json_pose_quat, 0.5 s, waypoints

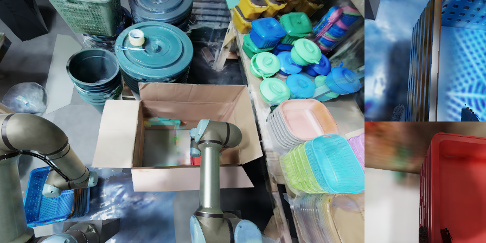R 521 -384 163, -18 -42 -89, -98 0 19, 13. L 267 517 352, -28 10 -95, -16 98 15, 55. Camera 139 5 1574, 41 -14 -90, -5 -99 13
{"right": {"position": [0.521, -0.384, 0.163], "rotation": [0.219, 0.702, -0.672, 0.084], "gripper": 0.013}, "left": {"position": [0.267, 0.517, 0.352], "rotation": [0.138, 0.090, -0.984, -0.063], "gripper": 0.055}}

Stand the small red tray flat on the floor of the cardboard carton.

{"right": {"position": [0.519, -0.386, 0.134], "rotation": [0.220, 0.702, -0.672, 0.084], "gripper": 0.000}, "left": {"position": [0.268, 0.517, 0.353], "rotation": [0.132, 0.091, -0.985, -0.060], "gripper": 0.054}}
